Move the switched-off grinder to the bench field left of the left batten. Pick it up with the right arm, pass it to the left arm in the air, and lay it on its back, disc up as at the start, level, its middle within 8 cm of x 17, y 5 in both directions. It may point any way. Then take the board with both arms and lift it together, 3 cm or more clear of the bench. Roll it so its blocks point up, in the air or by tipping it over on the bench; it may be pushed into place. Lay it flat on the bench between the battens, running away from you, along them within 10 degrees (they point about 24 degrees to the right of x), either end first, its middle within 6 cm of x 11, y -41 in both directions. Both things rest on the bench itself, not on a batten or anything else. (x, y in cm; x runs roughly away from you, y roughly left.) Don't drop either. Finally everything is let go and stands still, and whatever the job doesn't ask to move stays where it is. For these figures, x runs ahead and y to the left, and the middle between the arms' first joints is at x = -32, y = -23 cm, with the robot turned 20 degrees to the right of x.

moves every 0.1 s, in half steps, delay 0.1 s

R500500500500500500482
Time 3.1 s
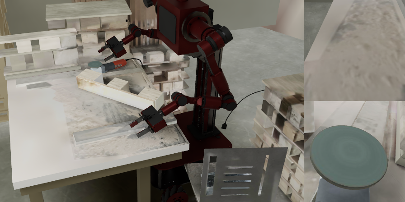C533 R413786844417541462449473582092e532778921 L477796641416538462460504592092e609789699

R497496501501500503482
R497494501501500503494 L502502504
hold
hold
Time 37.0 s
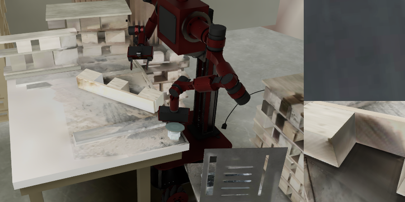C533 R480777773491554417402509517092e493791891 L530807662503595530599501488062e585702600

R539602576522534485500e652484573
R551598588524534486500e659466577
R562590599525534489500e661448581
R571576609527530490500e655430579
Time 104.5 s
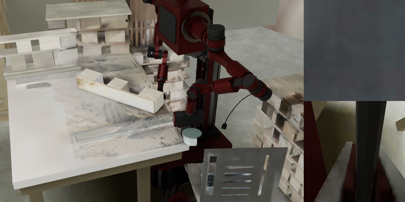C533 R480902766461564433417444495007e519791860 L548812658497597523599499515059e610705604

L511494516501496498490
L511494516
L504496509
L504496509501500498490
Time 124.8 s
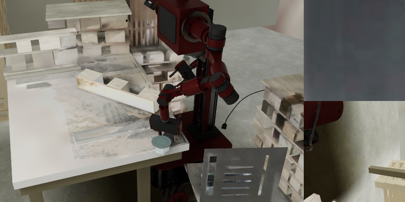C533 R540846859422552464445417499091e593732902 L521814648510596525593500464070e573701600

hold
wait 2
L500488500
L500476500
L498472499
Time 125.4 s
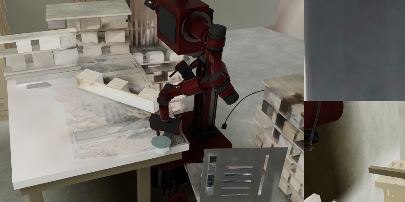C533 R540846859422552464445417499091e593732902 L521814648510596525593500464093e573701600

L500476500
L500476500
L500472500
L498470499
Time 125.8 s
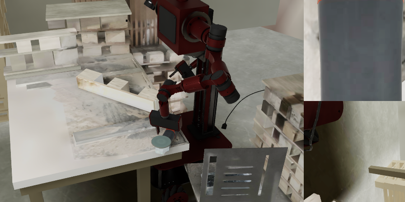C533 R540846859422552464445417499091e593732902 L521808648510596525593500463093e575698599

L498472499
L500472500
L500472500
L499472497
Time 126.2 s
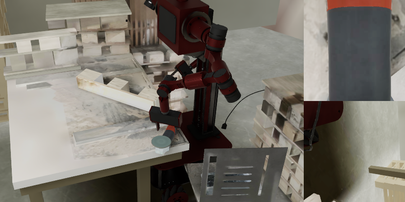C533 R540846859422552464445417499091e593732902 L521802648510596525593500464093e577696599

L498478499
L498478499
L500474500
L500472500
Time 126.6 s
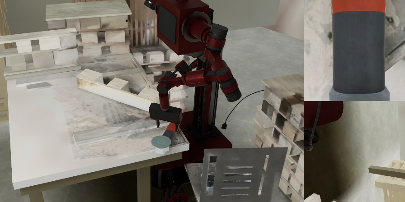C533 R540846859422552464445417499091e593732902 L521796648510596525593500464093e578695599

L500476500
L500488500
hold
hold
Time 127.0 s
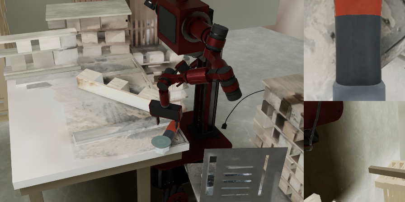C533 R540846859422552464445417499091e593732902 L521793648510596525593500464093e580693599

hold
R493496500e499500502
R472484497500504507500e497502505
R445468495501508514500e496508507
R422454494500512521500e494508510
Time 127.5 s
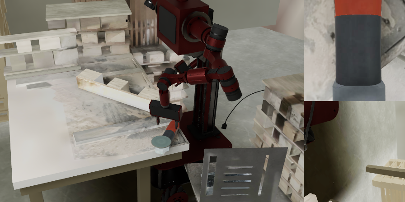C533 R535844858420549466447415500091e593732903 L521793648510596525593500464093e580693599

R408440495500518523500e493510512
R399428494500522523500e492510514
R401420495497524521500e490510517
R405414495494528518500e489512519
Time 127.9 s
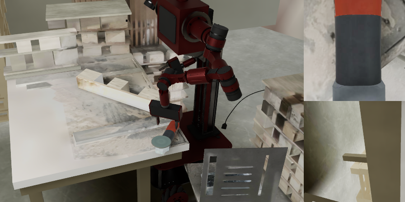C533 R516830857409535478463407505091e591734905 L521793648510596525593500464093e580693599

R414414496495530513500e488512521
R428420497491528507500e488512521
R440426495488526500500e487510522
R453432489487522495500e487510522
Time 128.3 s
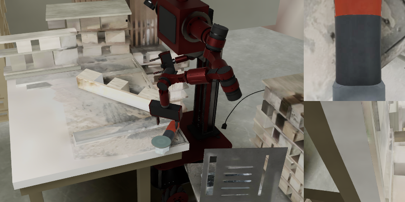C533 R498813856404528497472405516091e589737909 L521793648510596525593500464093e580693599

R465440484485518489500e488510521
R477448480485514486500e489508519
R486456476486508485500e488508516
R494462475486504485500e491508516
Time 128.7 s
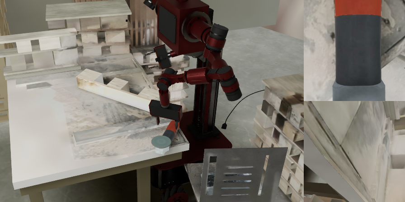C533 R492802853406534505468409527091e586739913 L521793648510596525593500464093e580693599

R497468477487502487500e490506513
R499476481490500489500e493506508
R500486488494500494500e495504504
R500496496e500502500
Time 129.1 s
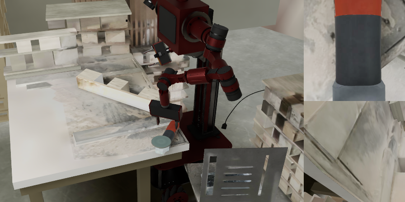C533 R491795849410544503460415535091e585740916 L521793648510596525593500464093e580693599

hold
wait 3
R491500504500504500500e499506495
R468498511499512502500e490528485
R439498520495524504500e476556470
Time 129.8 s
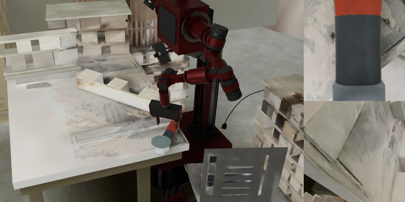C533 R491795848410544504460416536091e584741916 L521793648510596525593500464093e580693599

R417496528488534505500e461582456
R403494527485540503500e444600442
R397492518478542501500e425612426
R397488502469540498500e407614413
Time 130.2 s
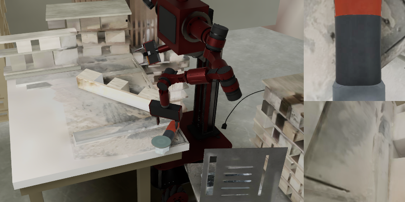C533 R475794854412543522471418549091e576757906 L521793648510596525593500464093e580693599

R400484481463534492500e391608401
R405476456458526489500e375598389
R413464431452516488500e363584385
R424450409451504489500e357564384
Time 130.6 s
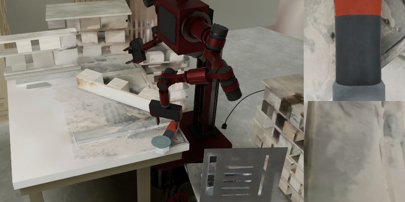C533 R454792851423555531483435574091e554780886 L521793648510596525593500464093e580693599

R433434396452492491500e358542386
R447422392457482494500e364524392
R461414396462478498500e376508404
R476414407468476502500e392496416
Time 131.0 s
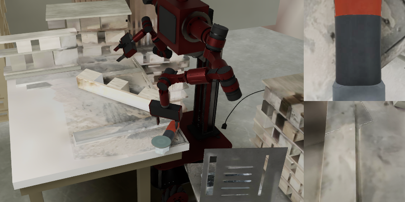C533 R440779830427568507475465590091e525790863 L521793648510596525593500464093e580693599

R486424425476476505500e412490432
R495442446484480504500e436488451
R498464468492488502500e463490469
R498486487e486494485
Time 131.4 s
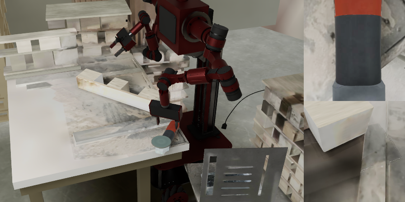C533 R436763814427566481460481590092e506789849 L521793648510596525593500464093e580693599

hold
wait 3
R499502497e498500499
R492508486498502496500e492498493
R485514470494504490500e481494484
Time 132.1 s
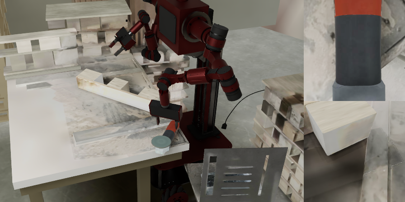C533 R436762813427566480459481589092e504788847 L521793648510596525593500464093e580693599

R480522456492506486500e471492478
R475528444491508483500e464488474
R471532434492512479500e456484467
R469534426491514476500e451480462
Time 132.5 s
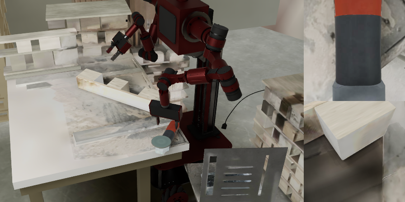C533 R431768802434573480463492593092e497786842 L521793648510596525593500464093e580693599

R469536422492516474500e448476462
R472538421493518473500e444472460
R474538422495522474500e443468459
R476536426497526473500e442462457
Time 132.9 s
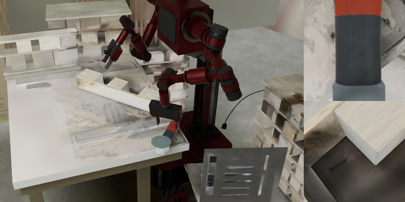C533 R425777786447584484477504597092e486781834 L521793648510596525593500464093e580693599

R480532431500528472500e443456455
R483528439504530474500e443454455
R485526447506532478500e446452457
R488522453507532481500e452450460
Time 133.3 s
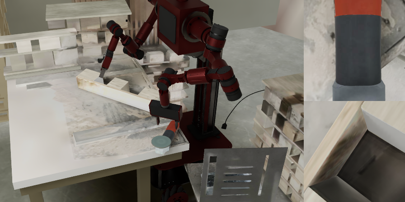C533 R421784772463593495501506600092e474772824 L521793648510596525593500464093e580693599

R491518464510534483500e455448462
R493514473512534484500e458448464
R495508481512534488500e463450469
R495504488512532491500e468454472
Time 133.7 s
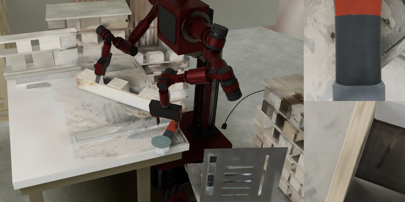C533 R419788766475596510528497596092e465761817 L521793648510596525593500464093e580693599

R497502494511528493500e473456475
R498500496510524494500e479462481
R498500499509520496500e484468484
R500498500508514498500e488478488
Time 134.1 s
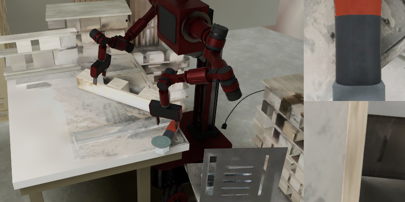C533 R419789764483596522547488587092e460753812 L521793648510596525593500464093e580693599

R500498500504508500500e492486493
Re497496498
hold
hold
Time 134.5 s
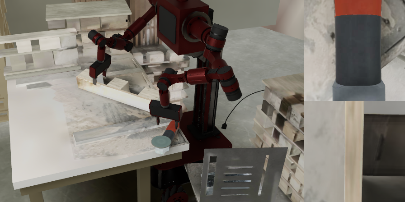C533 R419789764485595526551486585092e458750811 L521793648510596525593500464093e579693599

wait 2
L494498503499508502500e488498500
L480492518494532503500e450496503
L463486539488562505500e403496511
L448484565487586506500e367504522
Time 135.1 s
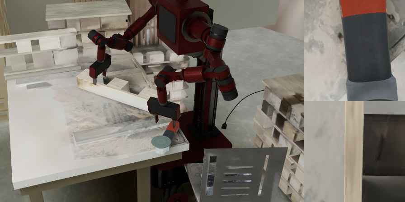C533 R419789764485595526552485584092e458750811 L517791651512597520586501449093e572693600

L439484587490598508500e350514535
L443486606495598509500e351524549
L451488611497588510500e365530555
L463490599498570508500e394530554
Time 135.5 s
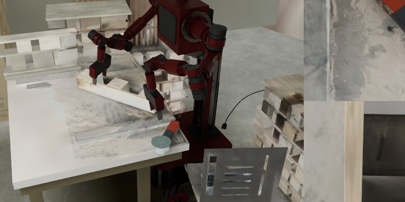C533 R419789764485595526552485584092e458750811 L505787669514599504533500406093e545695607

L479492567500542504500e435522536
L494498526502516501500e476510514
L500500504
hold
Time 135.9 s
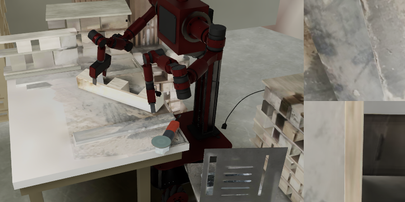C533 R419789764485595526552485584092e458750811 L501786681511599501506500400093e531699614

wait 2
L478502517502508504500e482504510
L426508568508526514500e441518542
L374512635516548524500e397536581
L357510692521562528500e378550614
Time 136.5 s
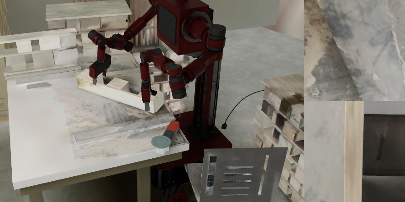C533 R419789764485595526552485584092e458750811 L491787691505600504492504400093e524702620

L369502720524562530500e385556629
L402494707523552525500e413550621
L446492640514534515500e447532582
L484496558506514506500e481514533
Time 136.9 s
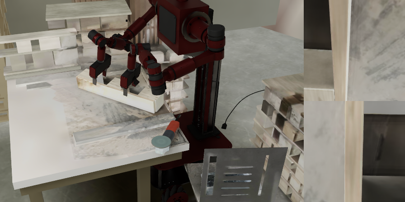C533 R419789764485595526552485584092e458750811 L466787731490597520452513413093e504711642

L500500512
hold
hold
hold
R500512500500500500480 L500512500500500500479
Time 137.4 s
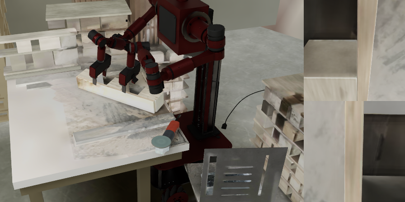C533 R419789764485595526552485584092e458751811 L465786736489597522448514416093e501713646

R503524499500500500480 L500524500500500500479
R504526500500500500494 L502526501500498500493
R504526500500500500482 L502526501500498500481
R503528499500500500482 L501528498500500500482
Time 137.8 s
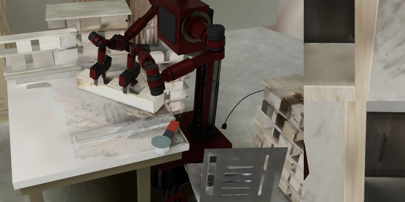C533 R419792764485595526552486584067e459752811 L465790736489597522449514415068e502716647

R503528499500500500494 L501528498500500500494
R504528500e523512497 L500528500
R504528500e523512497 L500528500
R505530499 L502528501
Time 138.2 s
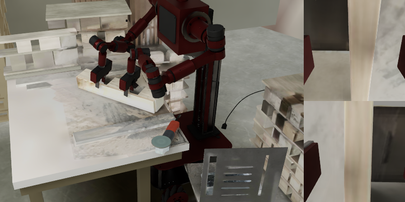C533 R420798764485595526552486584056e462754812 L465796736489597522449514415057e503719647

R503520499 L502518501
R503518499 L500520500
R503524499 L500526500
R504526500 L503526499
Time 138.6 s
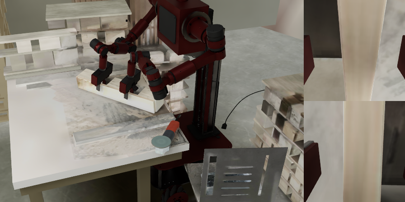C533 R420803764485596525552486584056e464756812 L465801736489597522449514415057e503722647

R502514501501500498460 L501514498500500500460
R500504500500500500460 L500504500500500500460
R500500500500500500468 L500500500500500500467
R500500500500500500480 L500500500500500500480
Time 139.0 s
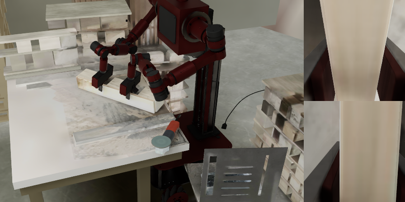C533 R421806764485596526551485584020e465757812 L465804736489597522449514415021e504724647

R500500500500500500484 L500500500500500500485
R500500500500500500484 L500500500500500500485
R500500500500500500484 L499500502500500500485
R500488500 L500488500
R500476500 L500476500
R502484501 L500482500
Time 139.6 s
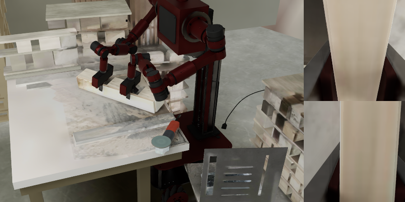C533 R421805764485596526552485584016e465757812 L466803736489597522449514415016e504723647

R498480499e508494491 L498480499
R500474500e509492489 L498474499
R500470500 L498470499
R500470500 L500472500
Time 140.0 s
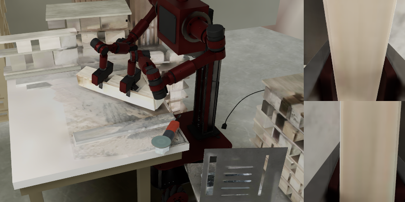C533 R421801764486596526552485584016e466756811 L466799736489597522449514415016e503721647

R500472500 L500472500
R500472500 L498472499
R500472500 L498472499
R498482499 L498482499
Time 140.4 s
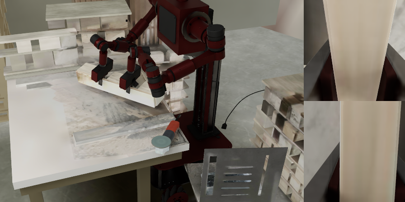C533 R421795764486596526552485584016e464754810 L466793736489597522448514415016e502717646

R498492499 L498494499
hold
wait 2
R496500500500496500490 L500500504500494500490
R490502497500490500490 L498500511500490500490
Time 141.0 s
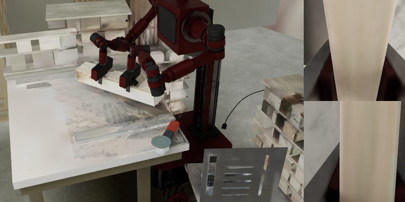C533 R421793764485596525551485585016e464753809 L466791736489597522449514415016e502716646

R483502490500482500490 L498502520500482500490
R478502487500478500490 L497504524500476500490
R484502491500484500490 L498504520500482500490
R484502491500484500490 L496504519500484500490
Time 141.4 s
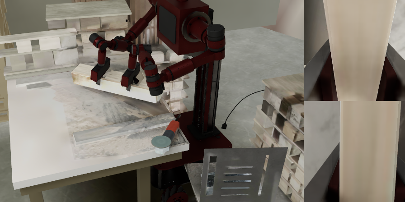C533 R418794762483596523539485591016e462752810 L465791740487597521461514409016e500717650

R481504489500480500490 L496504523500480500490
R481504489500480500490e505498496 L496504523500480500490
R484504488500482500490e509498493 L493504524500482500490
R485504486500480500490 L494504526500480500490
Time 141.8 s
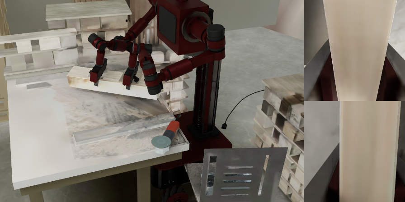C533 R414794759480596520527485595016e462752810 L464792744484597519474514405016e498719655

R485502486500480500490 L495504525500478500490
R484502488500480500490 L493504524500480500490
R485502486499480502490 L490504524500480500490
R487502487500480500490 L490502524500478500490
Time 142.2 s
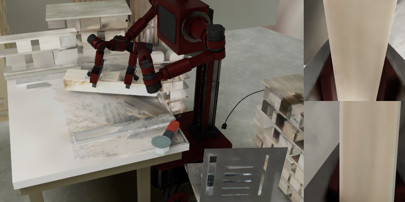C533 R411795757477596517512485598016e461751810 L463793749481597516489514402016e496721661

R487504487500480500490 L490504524500480500490
R488504486500480500490e506502497 L489504526500480500490
R488502486500480500490e509500496 L489504526500480500490
R492502493500488500490 L495502516500488500490
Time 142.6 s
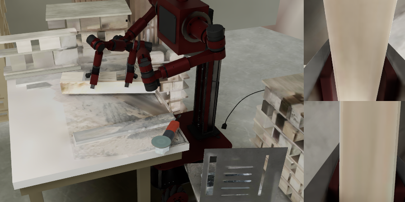C533 R408796754475596513496486599016e461751810 L460794755479597513504514401016e493722668

R494502494499490502490 L494502515500488500490
R493502489499484502490 L488504521500484500490
R491504488500478500490 L488504525500478500490
R493502491500488500490 L493502517500488500490
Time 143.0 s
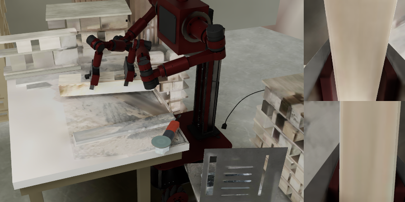C533 R407796752473596510485486598016e461752810 L458794759478597510516514402016e492723674

R493504491500488500490 L491504516500488500490
R493506489500484500490e509502496 L486506520500486500490
R493506489500482500490e512504495 L487508522500482500490
R497516494500488500490 L492516514500488500490
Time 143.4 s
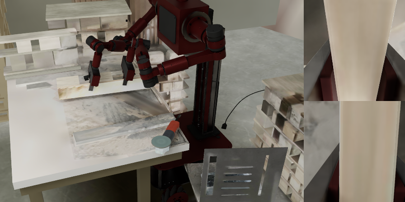C533 R406797750473596507476486596016e461752810 L456795762477597508525514404016e491723679

R499524495500492500490 L495524509500492500490
R498526496500494500490 L495524509500494500490
R498524499 L497526505
R500526500 L499528502
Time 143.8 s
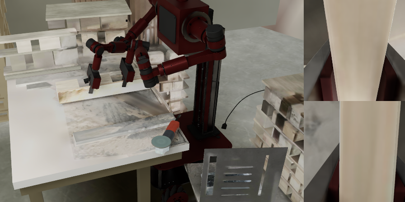C533 R405802749473596505469486594016e462753810 L455800764477597506532514406016e491726684

R501518498 L500518500
R498512499 L502510501
R498510499 L500510500
R498508499e514504496 L500508500
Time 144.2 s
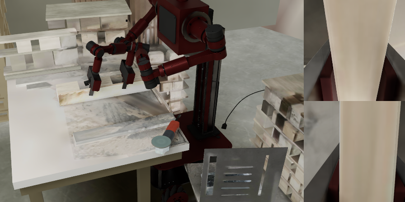C533 R405805749473596505468486594016e463754811 L455803765477597506532514406016e492728684

R500506500e515502495 L500506500
R500502500499500502531
R498500499499500502531
R500502500500500500516
